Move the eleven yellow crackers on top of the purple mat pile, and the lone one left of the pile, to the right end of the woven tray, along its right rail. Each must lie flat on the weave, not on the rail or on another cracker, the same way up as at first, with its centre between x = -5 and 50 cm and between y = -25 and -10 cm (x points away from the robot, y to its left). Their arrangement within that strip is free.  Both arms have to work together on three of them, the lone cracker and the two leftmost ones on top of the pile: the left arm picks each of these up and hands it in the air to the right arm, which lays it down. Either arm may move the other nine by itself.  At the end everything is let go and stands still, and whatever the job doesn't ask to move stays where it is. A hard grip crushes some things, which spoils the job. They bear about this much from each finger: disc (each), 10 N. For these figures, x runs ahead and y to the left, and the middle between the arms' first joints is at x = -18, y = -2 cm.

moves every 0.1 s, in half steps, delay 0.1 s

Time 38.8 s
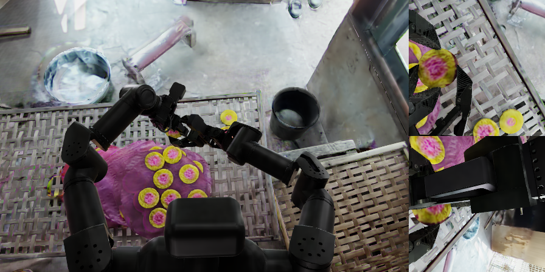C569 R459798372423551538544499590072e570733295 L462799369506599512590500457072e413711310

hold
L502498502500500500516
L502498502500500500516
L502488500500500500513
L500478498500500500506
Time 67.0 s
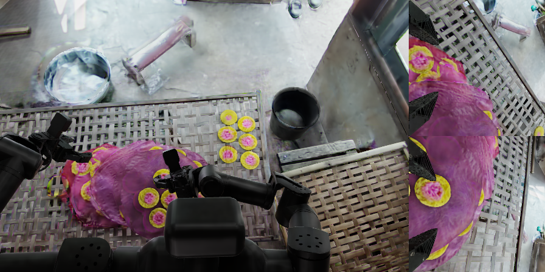C569 R455803327474585547594511533088e557747283 L380783346525591534581500441087e361689250

R461534481498516502500e457508488
R489522494498508500500
R494506497
hold
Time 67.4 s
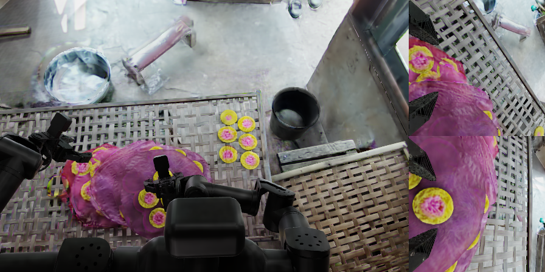C569 R450808324477585547596512526088e549749281 L380783346525591534581500441087e361689250

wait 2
R498510502
R498520502
R500528500
R499530496
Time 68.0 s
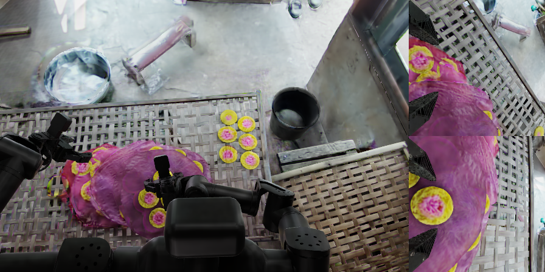C569 R450811325476585547596513526088e549749280 L380783346525591534581500441087e361689250

R499524496
R499518496
R498508498502498500490e500494510
R498502498502500500490e502492513
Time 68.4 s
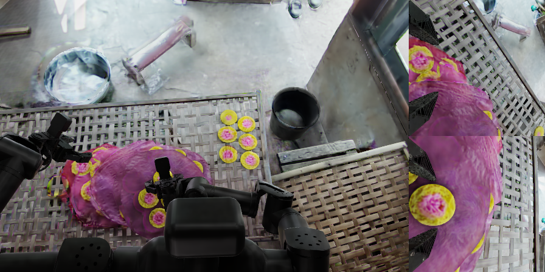C569 R449815324476585547596513525086e549749280 L380783346525591534581500441087e361689250

R502498502502500498483
R502498502500498498487
R500496500500498500491
R500496498500498500495
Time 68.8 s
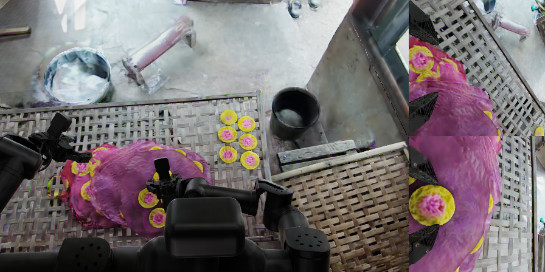C569 R449814325476585548596512526073e549749281 L380783346525591534581500441087e361689250

R503490496
R502482498
R502470502
R501464506
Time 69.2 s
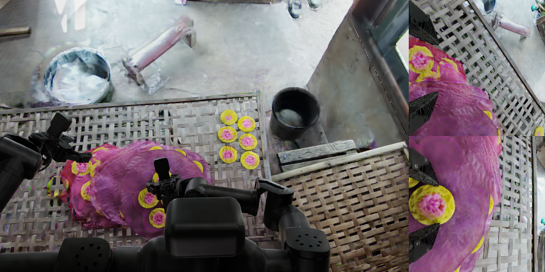C569 R450811324476585547596512526072e549748282 L380783346525591534581500441087e361689250

R499476506e503488519
R499490504e502490514
R503498505
hold
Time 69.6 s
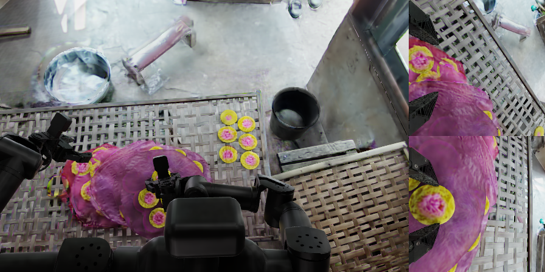C569 R449808324476585547596513526072e551747284 L380783346525591534581500441087e361689250

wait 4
R520492501
R540484503498498498500
R585486511499498496500
R617488518501498496500
